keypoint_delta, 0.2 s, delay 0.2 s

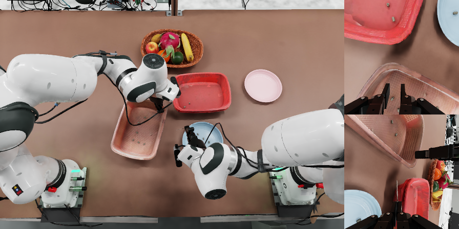R 66 921 273, -21 58 79, -14 -82 56, 4. L -66 942 384, 0 100 -7, 26 -7 -96, 22. Camera 1049, 0 94 35, 100 0 0

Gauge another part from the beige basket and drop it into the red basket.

R501493506498495503499502498 L427493469498502517502497509
